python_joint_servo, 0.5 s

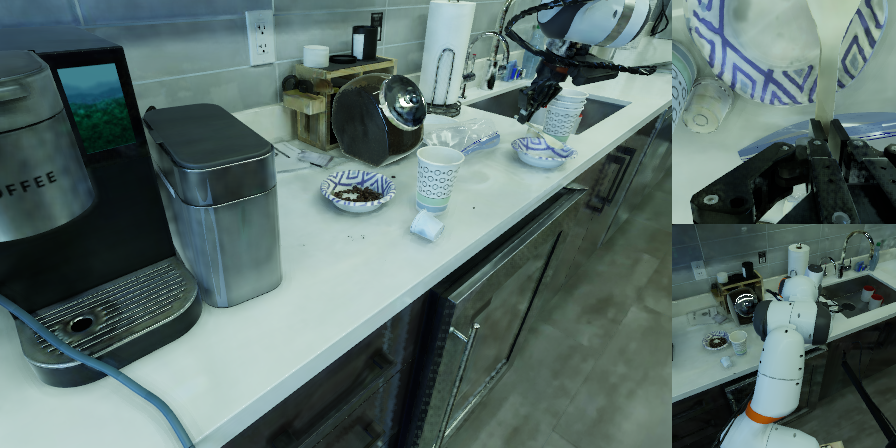R joints -26 38 2 -84 10 137 -35, 723 -305 101, 29 0 -96, -5 100 -1, 10. Camera 91 566 404, 74 -40 -55, -46 -89 2
arm.servo_j([-0.455, 0.656, 0.035, -1.463, 0.171, 2.392, -0.602])
arm.gripper.move(0.010)

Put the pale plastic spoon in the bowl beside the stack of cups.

arm.servo_j([-0.485, 0.730, 0.061, -1.401, 0.202, 2.421, -0.652])
arm.gripper.move(0.000)
